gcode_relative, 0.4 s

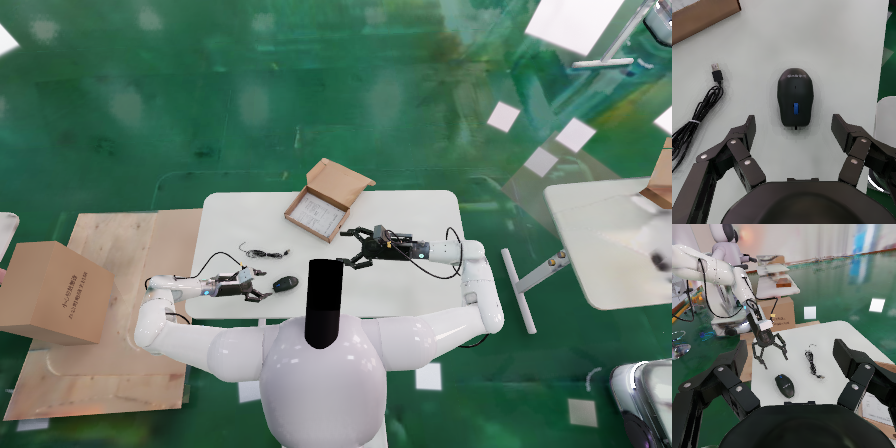R 348 -55 375, 18 98 -12, 98 -19 -12, 95. L 337 228 67, 21 -72 -67, -96 -28 0, 86. Camera -131 -35 1479, 45 -2 -89, -6 -100 -1

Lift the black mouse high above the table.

T2 G91 G1 X4.8 Y-27.3 Z-22.3 A0.0 B0.0 C0.0 S84.8
